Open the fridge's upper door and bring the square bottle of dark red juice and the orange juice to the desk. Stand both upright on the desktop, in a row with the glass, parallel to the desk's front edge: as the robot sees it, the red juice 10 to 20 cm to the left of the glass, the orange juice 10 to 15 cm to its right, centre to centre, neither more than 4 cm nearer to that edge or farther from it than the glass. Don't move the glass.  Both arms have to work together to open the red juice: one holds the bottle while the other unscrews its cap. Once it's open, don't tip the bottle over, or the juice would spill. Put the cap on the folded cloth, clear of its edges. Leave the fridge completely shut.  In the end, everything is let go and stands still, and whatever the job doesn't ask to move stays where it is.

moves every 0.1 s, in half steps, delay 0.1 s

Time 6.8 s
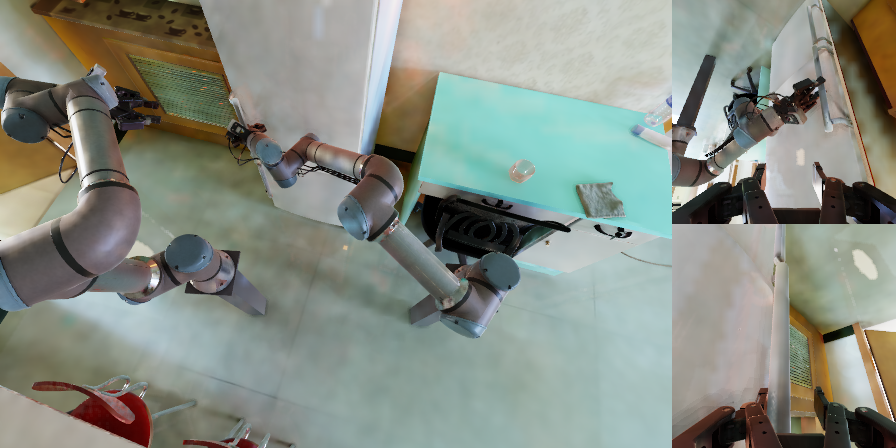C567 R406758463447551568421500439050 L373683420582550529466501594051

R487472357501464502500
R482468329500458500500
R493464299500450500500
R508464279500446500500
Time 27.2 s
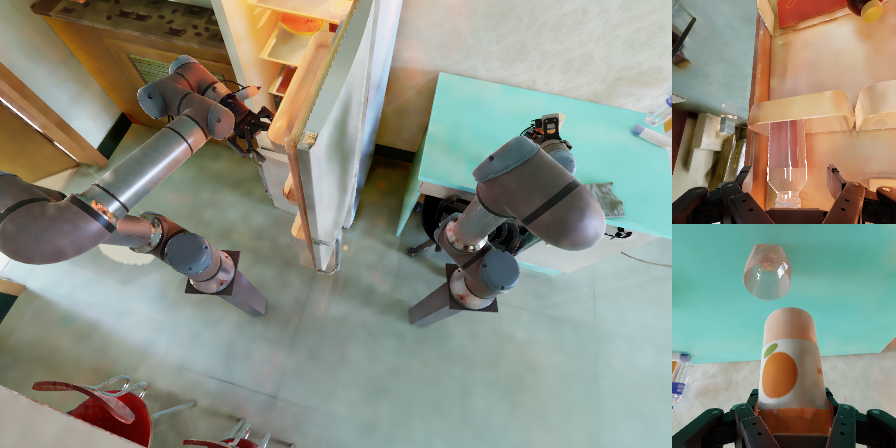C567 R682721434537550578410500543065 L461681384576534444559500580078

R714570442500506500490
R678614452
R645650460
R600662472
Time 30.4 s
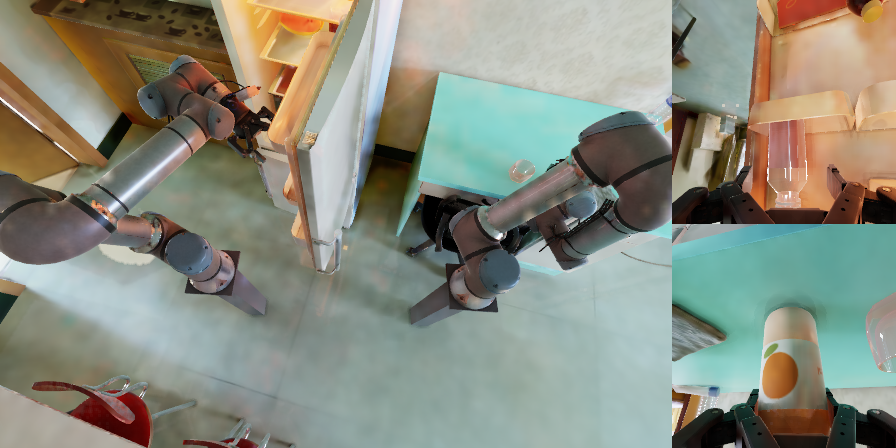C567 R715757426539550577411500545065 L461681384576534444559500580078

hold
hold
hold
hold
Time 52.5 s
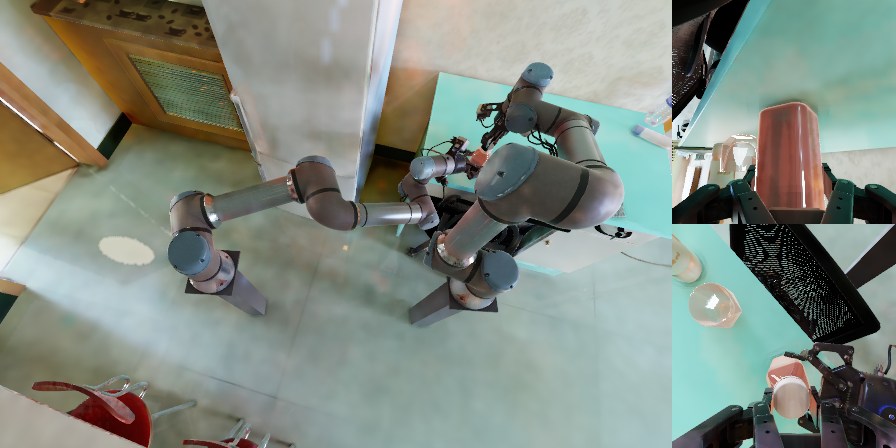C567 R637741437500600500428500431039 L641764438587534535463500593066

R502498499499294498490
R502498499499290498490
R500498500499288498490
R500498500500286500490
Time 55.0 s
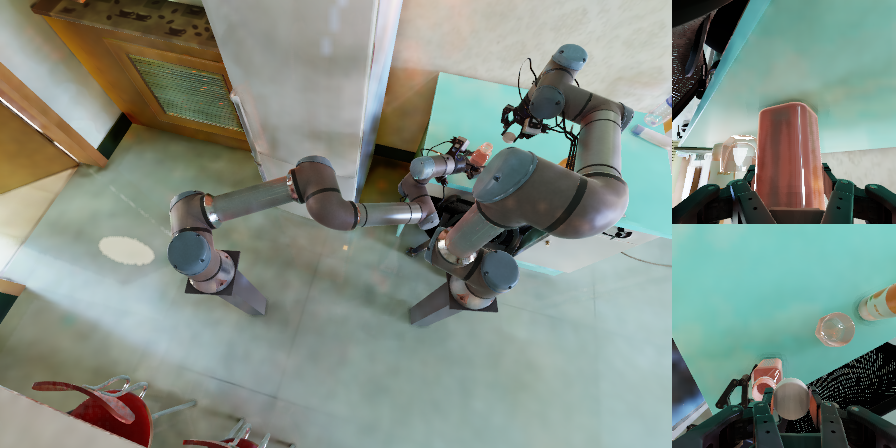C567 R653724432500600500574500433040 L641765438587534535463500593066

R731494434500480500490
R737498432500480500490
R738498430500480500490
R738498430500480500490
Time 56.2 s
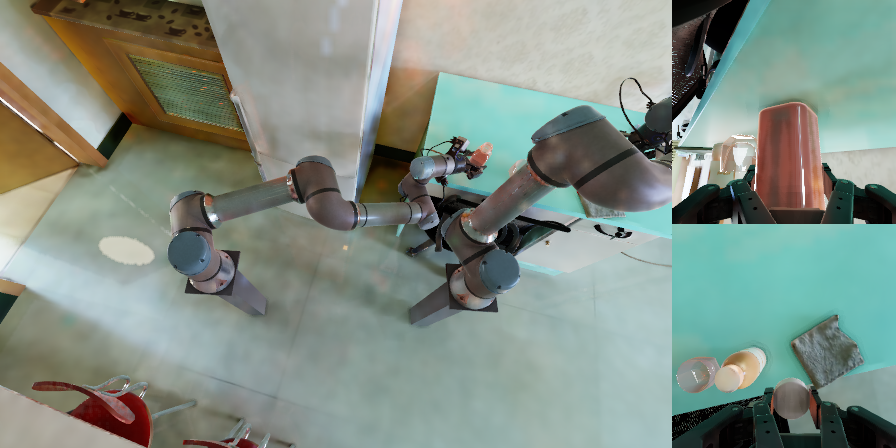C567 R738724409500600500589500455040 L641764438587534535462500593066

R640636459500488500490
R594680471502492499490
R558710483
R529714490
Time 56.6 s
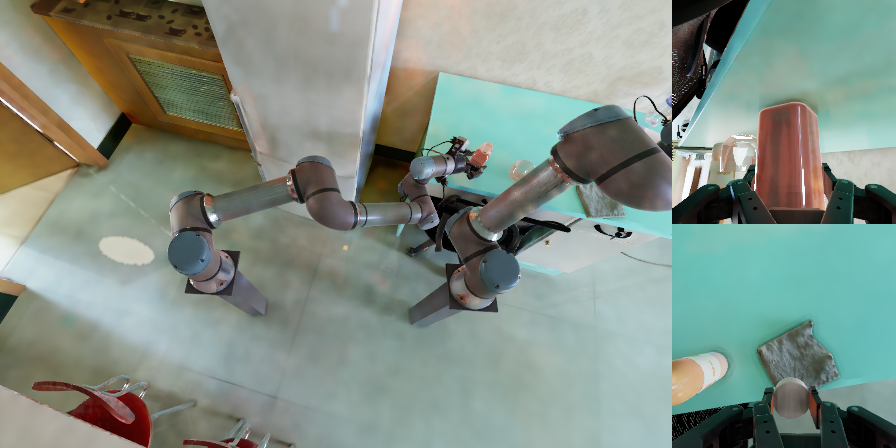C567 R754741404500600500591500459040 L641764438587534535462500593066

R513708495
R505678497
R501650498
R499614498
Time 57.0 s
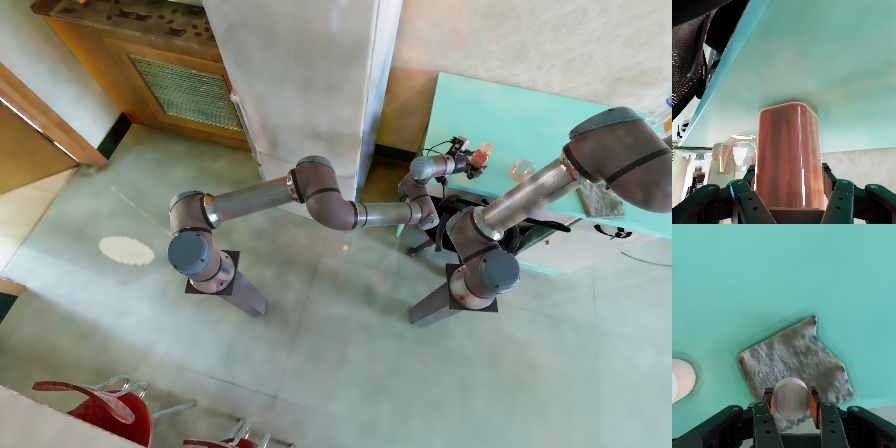C567 R755764404500600501591500460040 L641764438587534535462500593066

R499584498
R499554498
R499534498
R499518498
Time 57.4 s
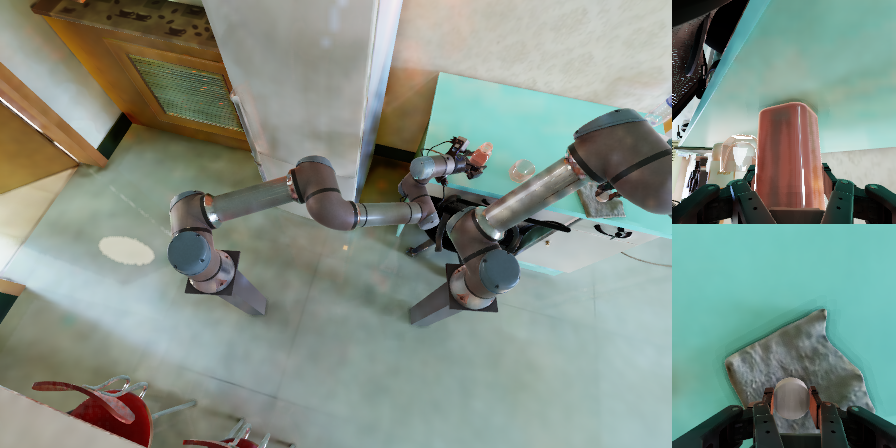C567 R755773404500600501591500460040 L641764438587534535462500593066

R499510498
R499506498
R501504498
hold
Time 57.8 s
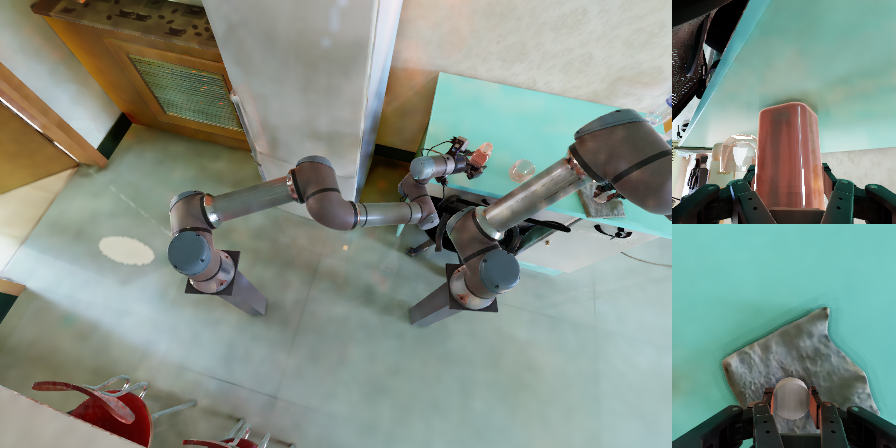C567 R755774404500600501591500460040 L641764438587534535463500593066

hold
hold
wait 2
R500498500500500500519 L498500501500500500521
R498496501500500500519 L496498501500500500521
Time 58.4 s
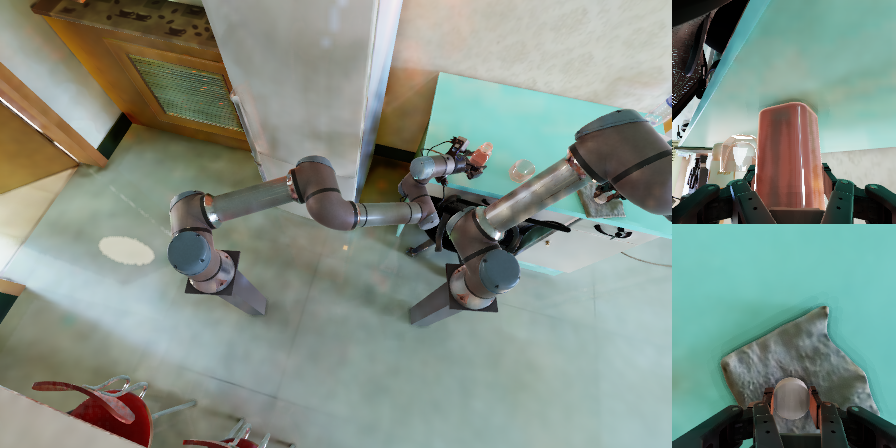C567 R755775404500600501591500460040 L641764438587534535463500593066

R498484501500500500519 L489496497500500500521
R498472501500500500519 L482492494500500500521
R501436502500500500517 L463484485500500500520
R502402501 L444480477498500501505
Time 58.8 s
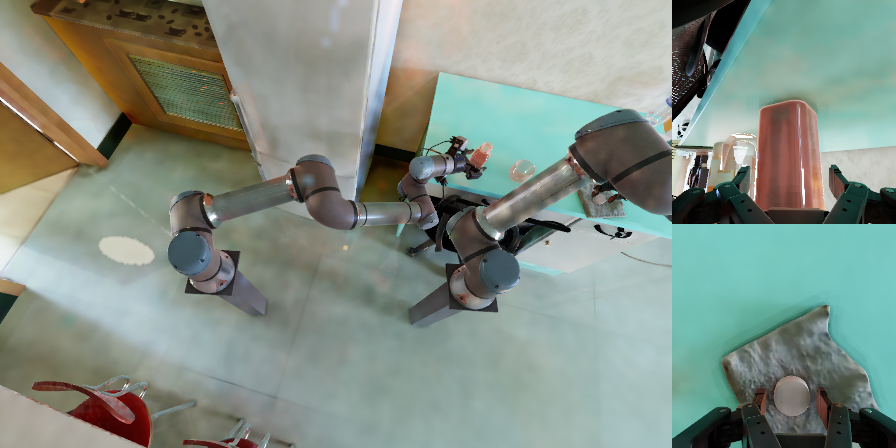C567 R755773403500600500591500460058 L640763438587534535463500593087

R502366501 L419468467
R501340502 L400458458
R501332502 L391442454
R500332500 L386430453
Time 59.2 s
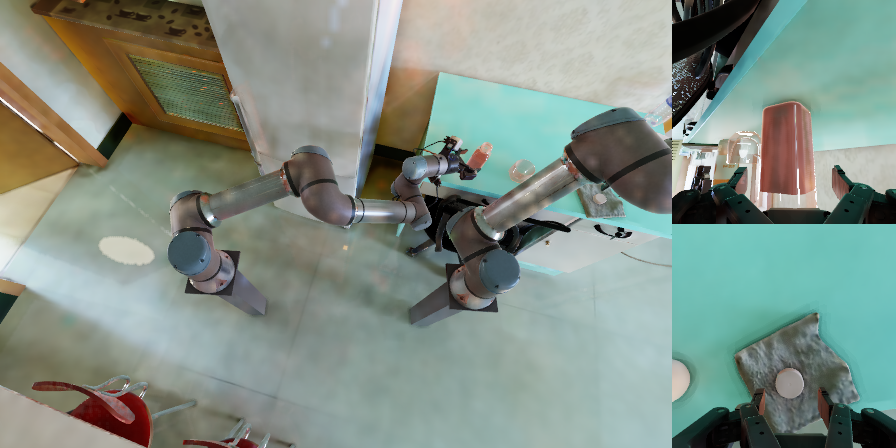C567 R755761404500600500591501460058 L632760435587534535463500593087

R498362501 L389416455
R498388501 L393406455
R498426501 L405408461
R500452500 L416412464
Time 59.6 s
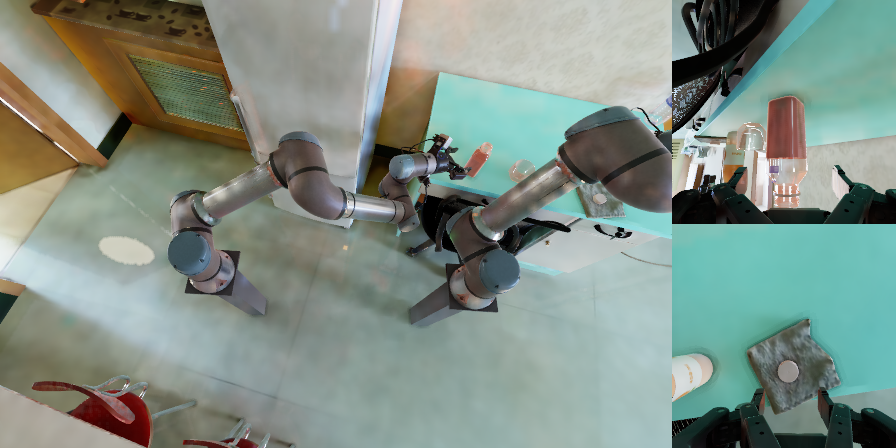C567 R755743403500600500591500460058 L617749429587534535463500593087

R500472500 L435430472
R501484502 L451446478
R501488502 L467466486
R501492502 L481480490
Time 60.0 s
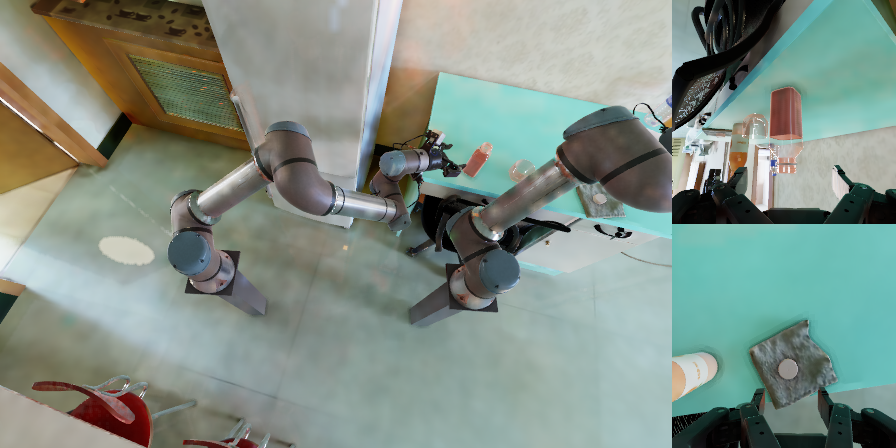C567 R755740403500600500591500460058 L611741426587534535463500593087

R501494502 L490490494
R500496500 L495496495
hold
hold
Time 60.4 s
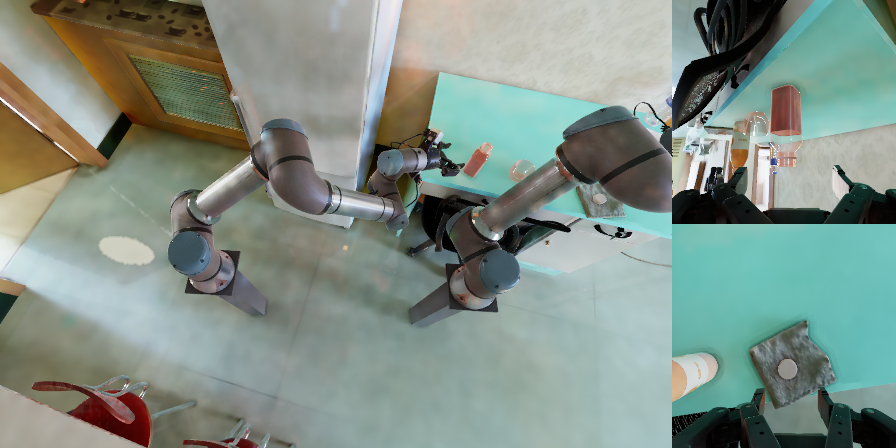C567 R755739404500600501591500460058 L609738425587534535463500593087

hold
L502504501
L502504501
L502504501
L502504501
L501504502
hold
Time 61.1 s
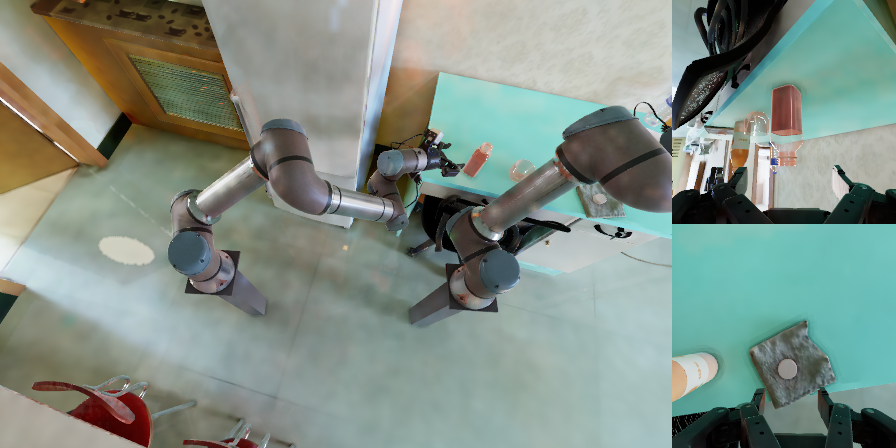C567 R755739404500600501591500460058 L609739425587534535463500593087

hold
hold
hold
hold
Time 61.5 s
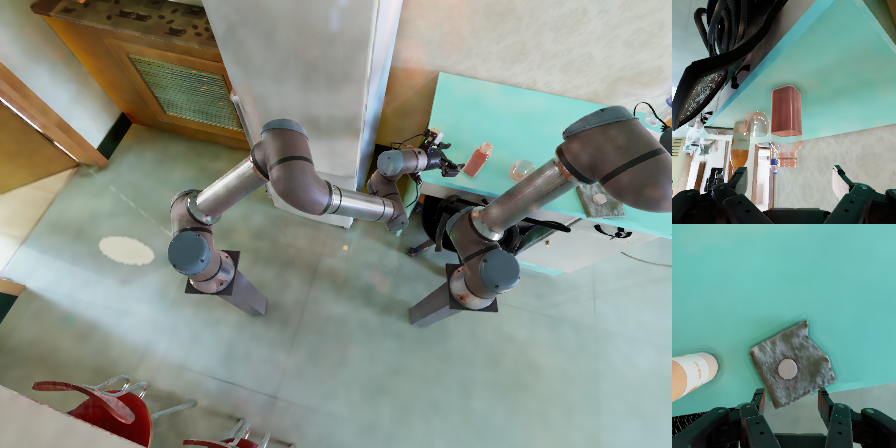C567 R755739403500600501591500460058 L609739425587534535462501593087

hold
hold
hold
hold
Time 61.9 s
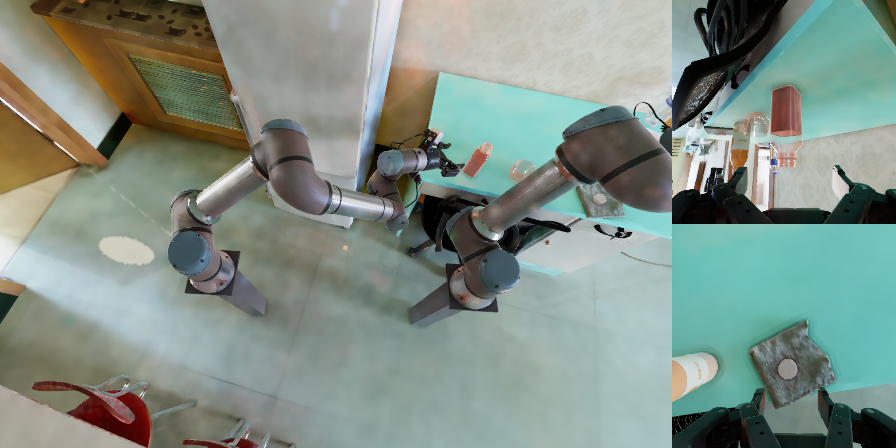C567 R755739403500600501591500460058 L609739425587534535463500593087

hold
hold
hold
hold
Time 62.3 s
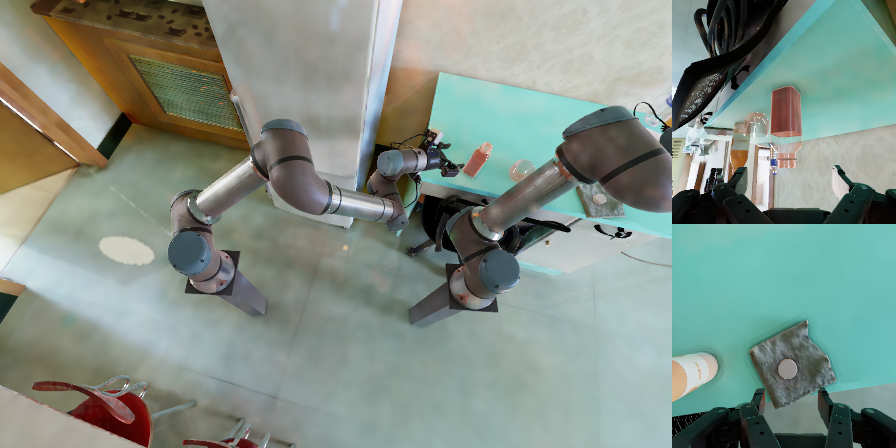C567 R755739403500600501591500460058 L609739425587534535463500593087

done
